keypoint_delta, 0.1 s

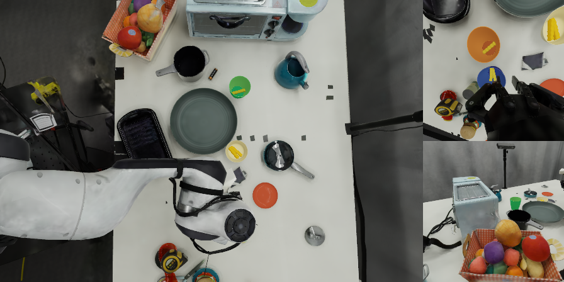R 24 858 -141, -11 99 -1, 92 10 37, 37. Camera 938, 0 100 7, 100 0 0

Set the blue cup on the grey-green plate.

R500508500502498491494499486
